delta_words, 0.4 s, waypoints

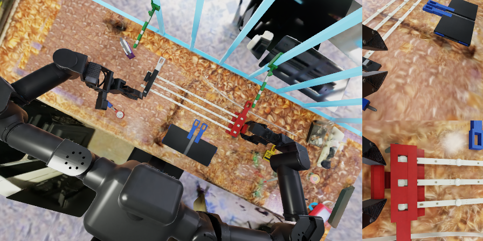R 357 981 -67, -31 94 16, 45 0 89, 56. L -218 918 104, 56 79 -26, -82 58 -1, 35. Camera 996, 0 100 -2, 100 0 0

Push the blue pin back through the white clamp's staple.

R right 0 tipaway 0 close 42 L left 43 down 27 away 20 tipaway 15 cw 15 tipleft 19 open 1
